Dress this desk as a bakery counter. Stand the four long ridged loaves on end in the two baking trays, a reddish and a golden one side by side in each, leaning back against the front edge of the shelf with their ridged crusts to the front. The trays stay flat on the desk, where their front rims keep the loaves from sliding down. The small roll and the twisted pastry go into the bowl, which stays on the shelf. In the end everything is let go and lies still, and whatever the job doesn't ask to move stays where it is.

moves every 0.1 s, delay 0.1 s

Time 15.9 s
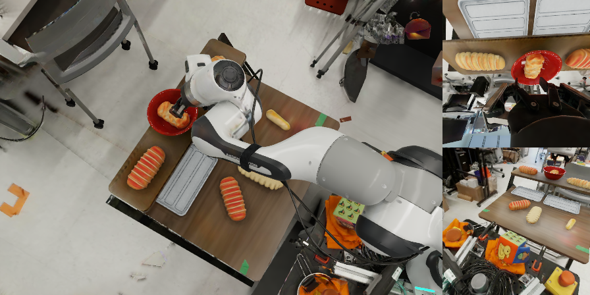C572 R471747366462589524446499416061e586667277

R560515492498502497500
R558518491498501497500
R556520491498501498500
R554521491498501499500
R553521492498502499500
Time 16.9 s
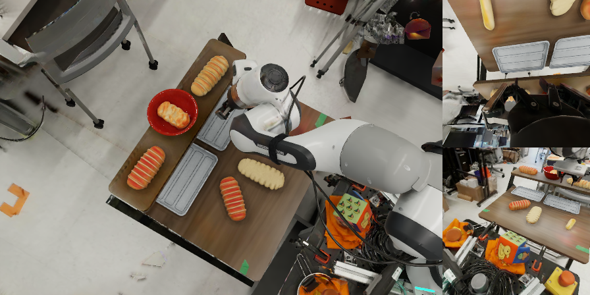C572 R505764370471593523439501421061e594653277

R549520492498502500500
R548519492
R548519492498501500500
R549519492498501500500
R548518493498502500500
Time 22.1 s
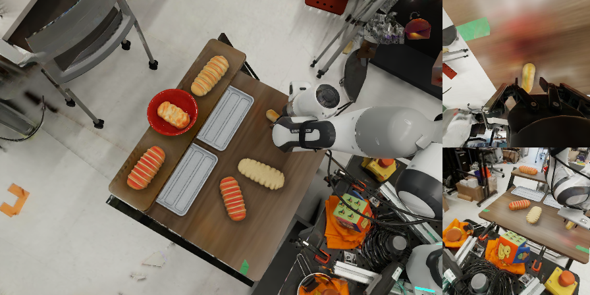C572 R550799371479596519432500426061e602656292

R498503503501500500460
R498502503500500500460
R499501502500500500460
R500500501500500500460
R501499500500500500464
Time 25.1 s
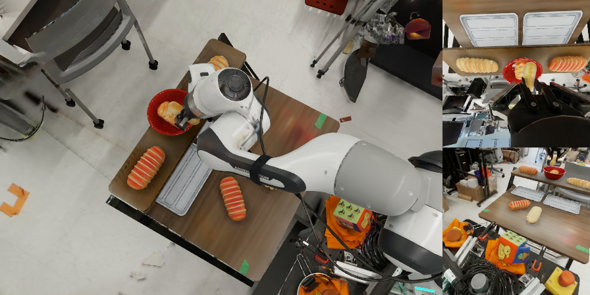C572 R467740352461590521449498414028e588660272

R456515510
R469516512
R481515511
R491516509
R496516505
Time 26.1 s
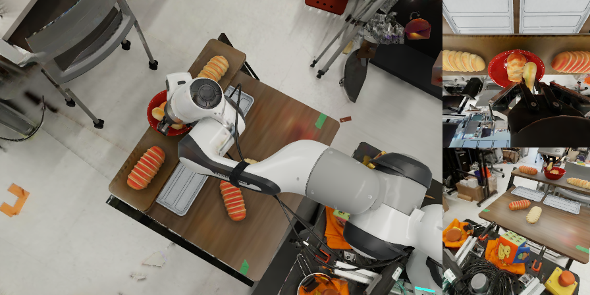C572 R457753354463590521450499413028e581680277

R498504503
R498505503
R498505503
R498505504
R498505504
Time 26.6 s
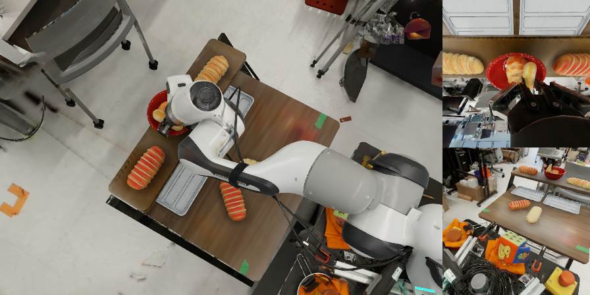C572 R457756354463590521450499413028e581682277

R498503504
R498500503
R498498503
R498497503
R499497503
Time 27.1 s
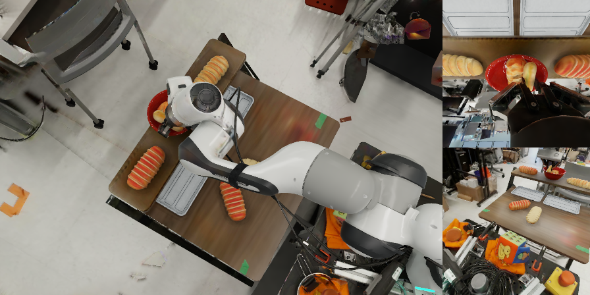C572 R457758354463590521450499413028e581683278

R499497503
R499498502
R499499502
hold
hold
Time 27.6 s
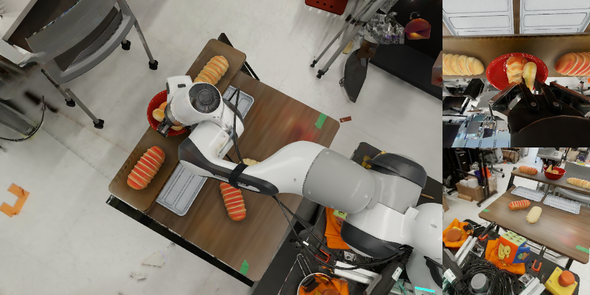C572 R456757355463590522448500414028e581683278

hold
hold
hold
hold
R501499499500500500514
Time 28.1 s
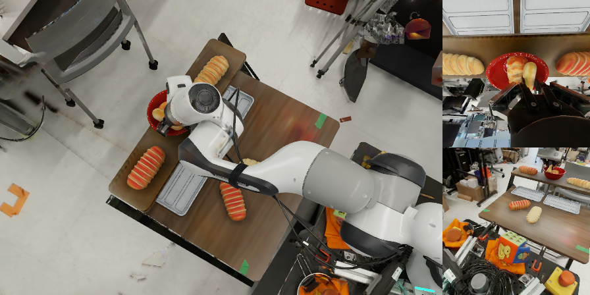C572 R456757355463590523448500414028e581684278

R501499499500500500511
R501499499500500500511
R501499499
R501498499
R502498499
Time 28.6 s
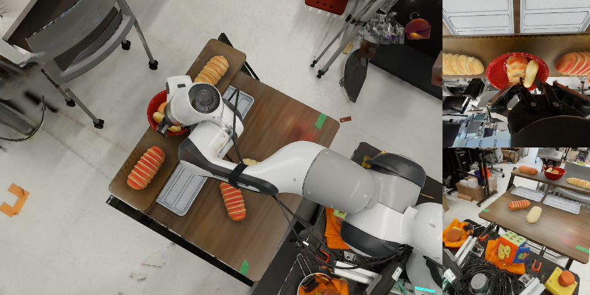C572 R456757355463590523448500414039e581683278

R506478495
R510458492499501500500
R511451484494507500500
R513451476490513499500
R513465471485518497500
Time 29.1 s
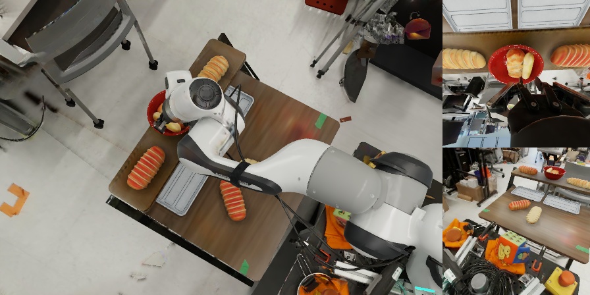C572 R455745353461589522444496417039e582678277

R511478469484520497500
R508488471483522497540
R505492473483522498540
R502492473482523499540
R499490474482523499538
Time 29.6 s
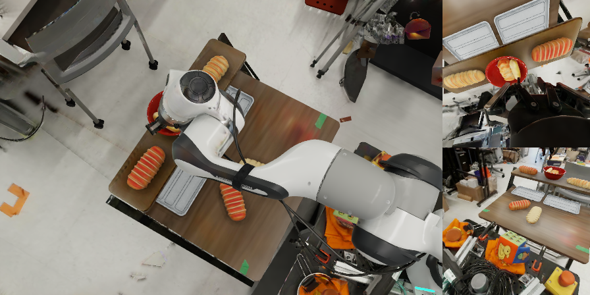C572 R456738343466593513424482437059e582672274

R498489473482522499529
R496489473483522500520
R494492475483522500512
R494495475483522500500
R493498476482522500500
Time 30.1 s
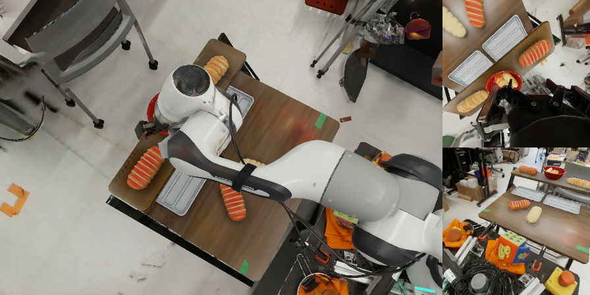C572 R456733334468595502410471467088e582673274

R492500477482522500500
R491503479482522500500
R491505481482522501500
R490508483482522501500e497519508
R490510484481522501500
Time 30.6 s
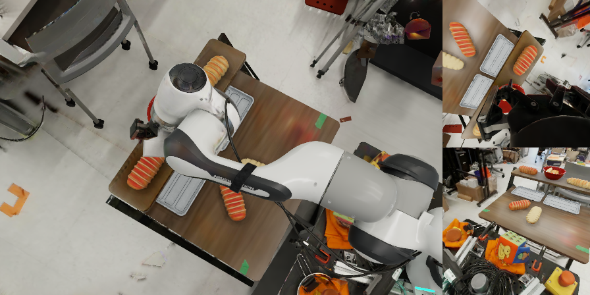C572 R453734327466594493406466500088e582676275

R490512485481522501500
R490514486481522501500
R490517488481522501500
R488518489481522501500
R486520492482522502500
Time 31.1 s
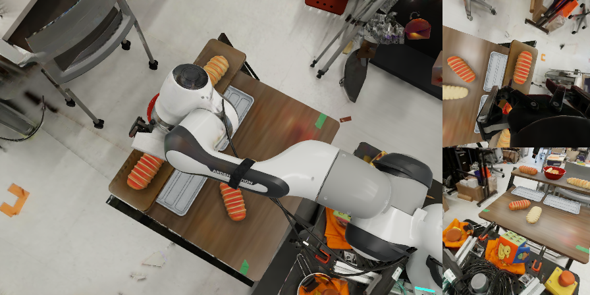C572 R451739323463591483411470534088e581680277

R485522494482523503500
R484524495482523503500
R485524495483522502500e498519505
R488518496487516502500
R489515496488514502500
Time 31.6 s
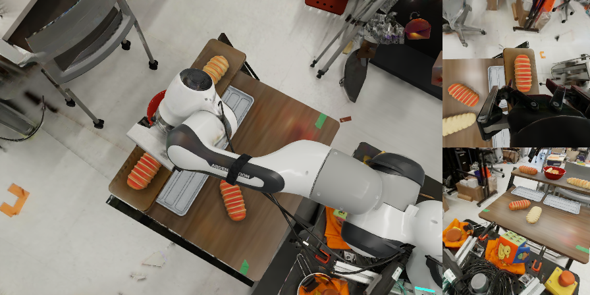C572 R447747322457587477424478561088e581684278

R489511497489513503500
R490509497490512503500
R491510497491511502500
R493509496492509502500
R494510496492508501500
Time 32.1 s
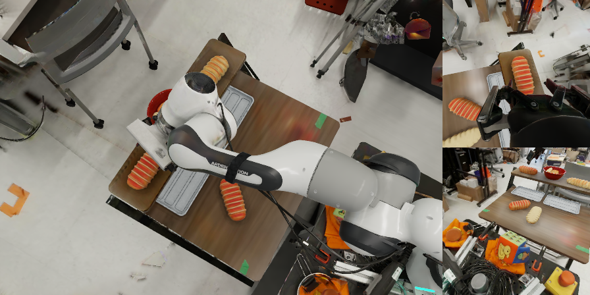C572 R445751322452584475433483572088e581687279

R494510496492509502500
R494510497492508502500
R495507497494506502500e499505499
R496505497496504501500
R497503498497503501500
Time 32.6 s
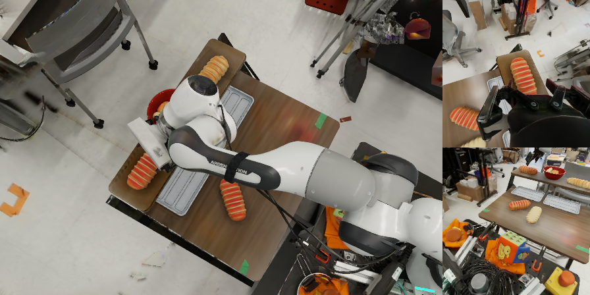C572 R444753321449582473438487578088e581688279

R498503498
R498503498
R498503498
R498503498
R499503498
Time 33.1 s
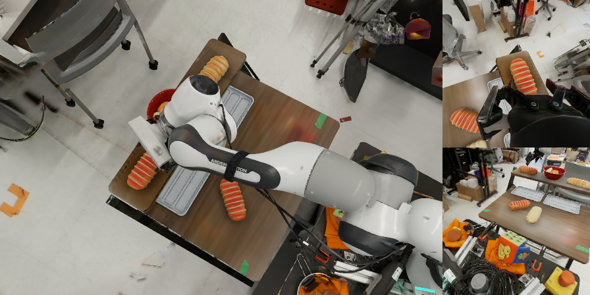C572 R443753321449581473440488579088e580688279

R499502499
hold
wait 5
R500510500
R500520500
R500526499
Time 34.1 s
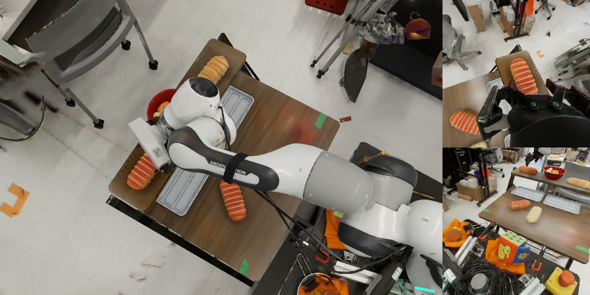C572 R443755321449581473440489579088e580689279

R499528499
R498524498
R497518498
R496512497
R495508498500498502500
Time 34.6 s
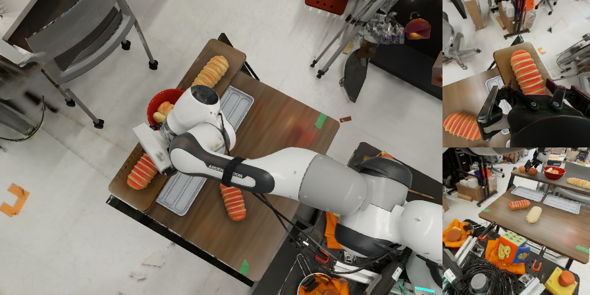C572 R444765321450582474441490580088e580693279

R494505498500497503500
R494503498500497503500
R495502499500498503500
R495501500500498502500
R496499500500498502500
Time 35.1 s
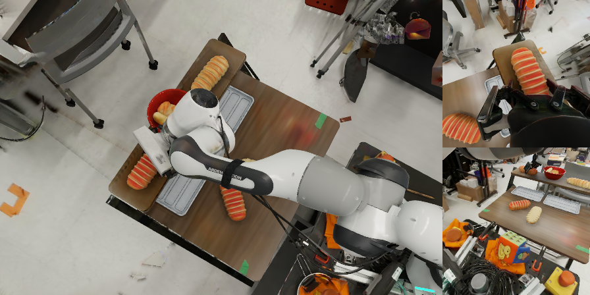C572 R444767320450582474441490580088e580696279

R496499500500498502500e501509503
R497499500
R498498501
R499498502
R500499502
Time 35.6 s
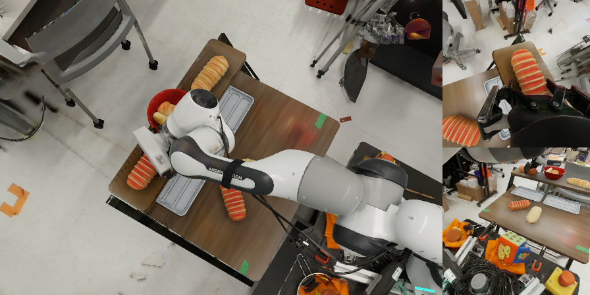C572 R443767320449582473441489580088e580697279

R500500500501499501460
R500501499500499500460
R500501498500499500460e500501499
R500501499500499500460
R501501499500500500460
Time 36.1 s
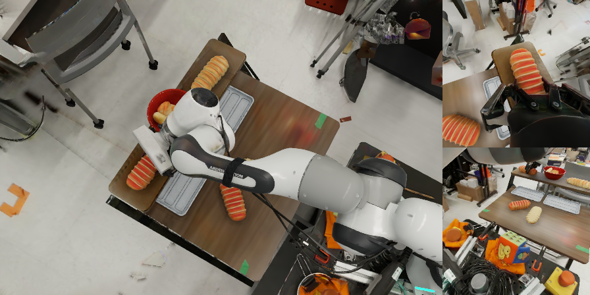C572 R443767320448581473440488579059e580698280

R501501499500500499460
R502501499500500499460
R502501499500500499460
R505487497504495500460
R509473495509490501490
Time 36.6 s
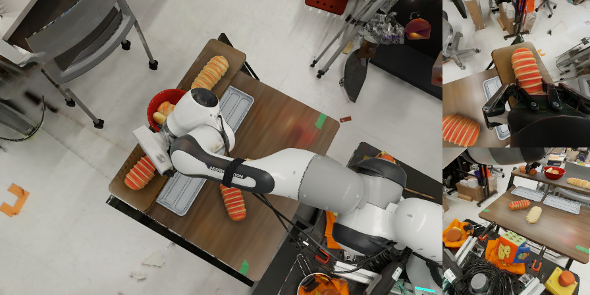C572 R443767320448581473439487578057e580696279

R514467491513486501490
R518464489516483502490
R523470487517482501490
R527478487518481501490
R531486487519481500490
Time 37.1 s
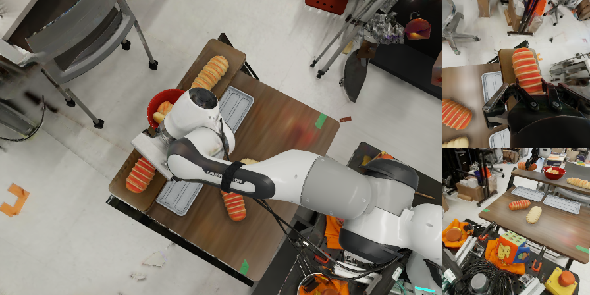C572 R444757318450584478425470559057e580683274

R532490487520481500490
R532491487520481500490
R532491486520480501490
R532492486520480501490
R533492486520480501490
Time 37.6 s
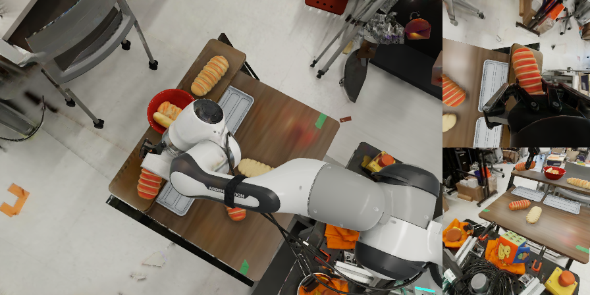C572 R450755315451586487415457529056e581669268

R532494485519480501490
R532495485519479501490
R531497484519479501490
R530498484520479502490
R529500483520479502490
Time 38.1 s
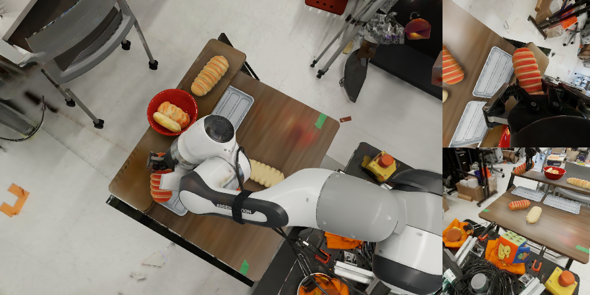C572 R456756312451587496413451496056e584660263

R528501482519479502490
R528503482519478502490
R527503483519478502490
R527503483520478502490
R527503484520478502490
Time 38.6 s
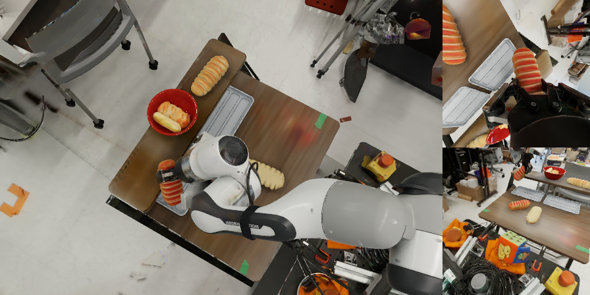C572 R461760309449586504420454462056e587655261

R526503484520478502490
R526503485519478502490
R524504486519478502490
R522505488520477502490
R515506491518479502490
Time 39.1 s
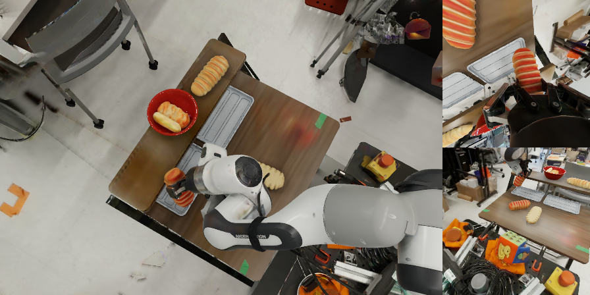C572 R466765305444582511435464433056e588653263

R510507494516482502490
R505506496514485502490
R502506497511488502490
R499506496509490502490
R497505496507492502490
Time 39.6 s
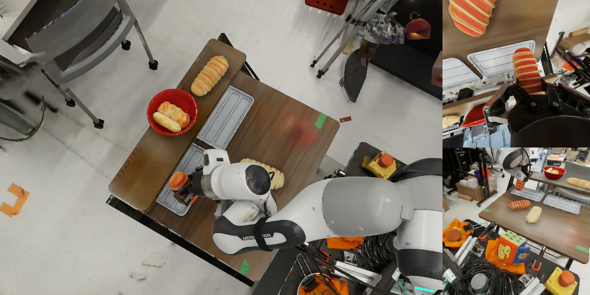C572 R467769306442580513447475419056e589655267

R496504497506493502490
R494503497506493502490
R492502498506493502490
R492500498505495503490
R493498497504496503490
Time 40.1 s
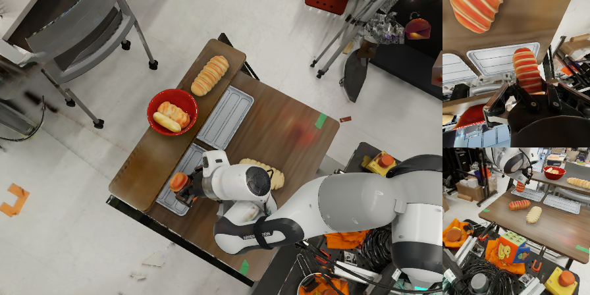C572 R467772306441580513452479415056e588657270

R494496496503497502490
R495495495503497502490
R495494495502497502490
R496494495502497502490
R497496496502498502490
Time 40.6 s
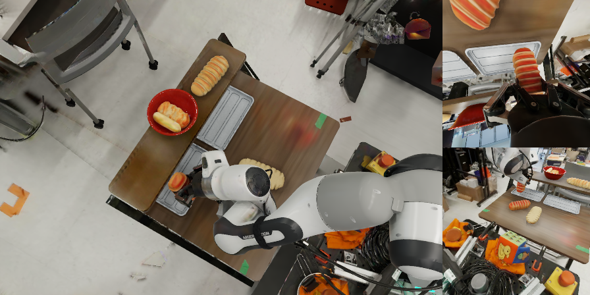C572 R466772306440579513454479414055e588658270

R499498498
hold
R502501499
R502500499
R502500499
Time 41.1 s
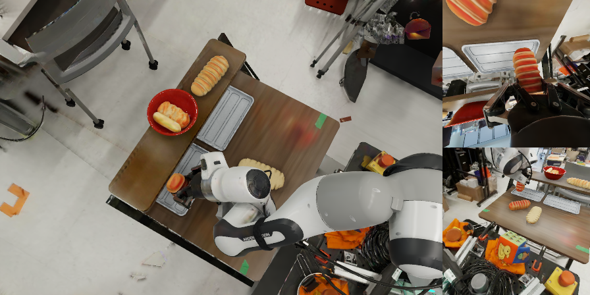C572 R465771306438578514455480413055e588658271

R502500499
R502500499
R502500499
R502500499
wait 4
R498505501
R495511502
R493515502
R492516503
R490516504499500501490
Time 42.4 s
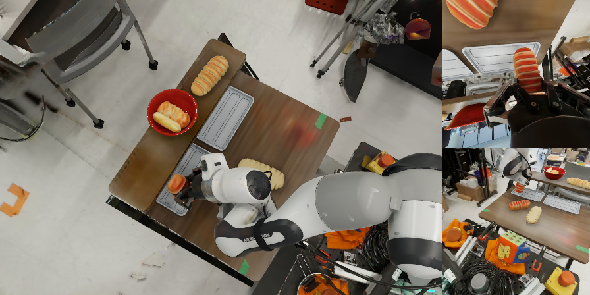C572 R466774305439578514455481413055e587659271

R488514505
R487512505
R486511506
R486511505
R486511504
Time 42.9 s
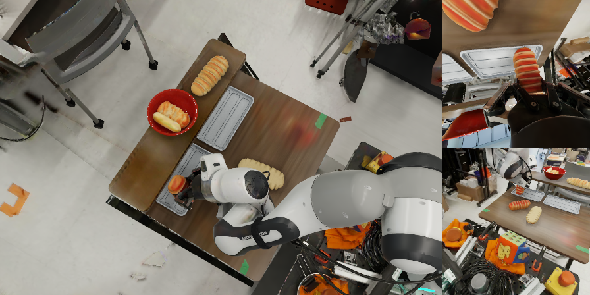C572 R465778306439578513455480413055e586662272

R488509504
R489507503
R490504503
R491503503
R491503503
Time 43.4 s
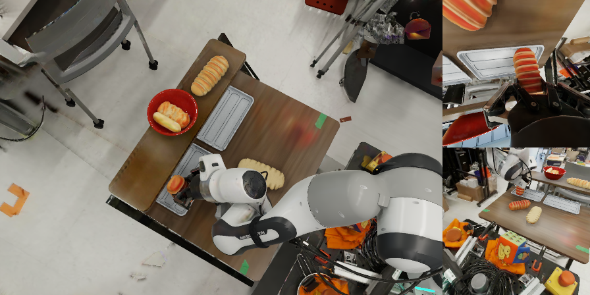C572 R464779306439578513456480413054e585665273

R491503502
R492503502
R494503501
R497502501
hold
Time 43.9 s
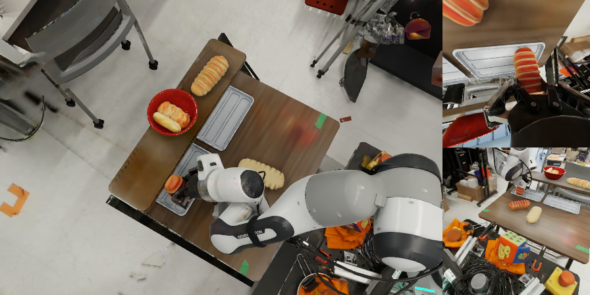C572 R462780307438578513455479413054e584666273

hold
hold
hold
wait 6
R501499499500499500534
R502499499500499500534
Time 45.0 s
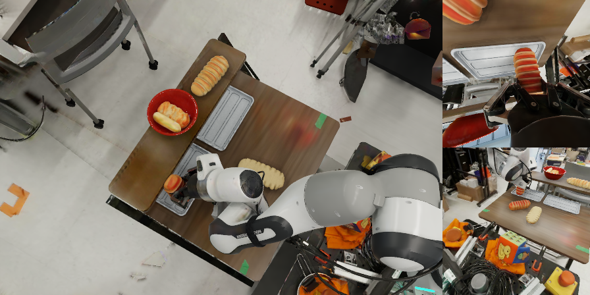C572 R462780307438577513456479413054e584667273

R502498499500500500534
R503499500500500500526
R503499500500500500518
R504499499500500499509
R520487494
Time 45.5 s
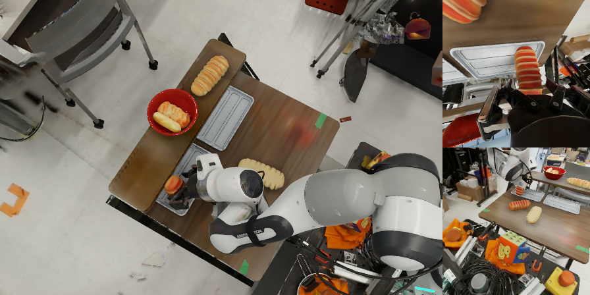C572 R462780307438577513456479413088e585665273

R535474489501498498500
R539466498504493495500
R538462509507488490500
R531465524510484487500
R525470532511481484500
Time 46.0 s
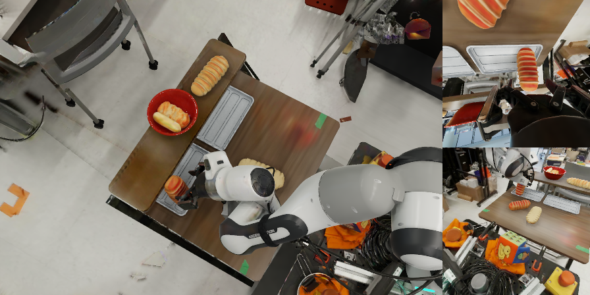C572 R470770308440579513463486408088e590656274

R520474537512480483500
R515477538512480483500
R510478537513480484500
R505477537513480484500
R503477537513479484500
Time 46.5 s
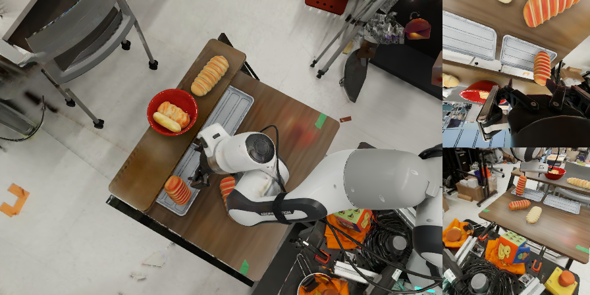C572 R477761323454588513486507401088e596648274

R501477538513479484500
R501477539513479484500
R501478540513480484500
R500480541512480484500
R500483543512480484500
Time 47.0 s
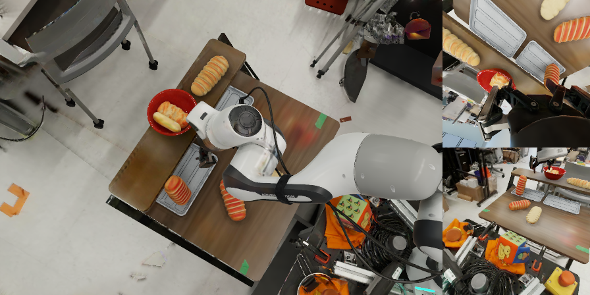C572 R481752337468593517514523404088e597648275

R498487545513479485500
R497492547513479485500
R496497548513479485500
R496499548513480484500
R495502548513480484500
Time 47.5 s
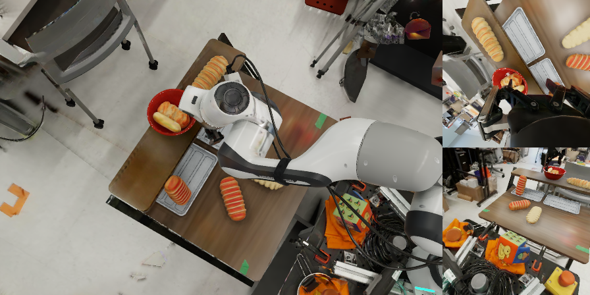C572 R485747353480595526544532416088e596652279

R494503549513480485500
R494506549513480485500
R495508550513480485500
R495509550513480484500
R495510550513479485500
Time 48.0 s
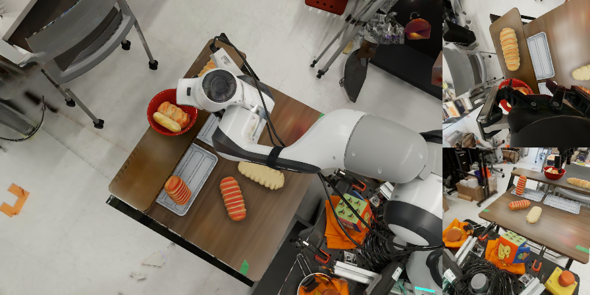C572 R488748370490592537569533436088e593661283

R494510550514479485500
R495510549514479485500
R495509546513481485500
R494508540512483487500
R492506534510486489500
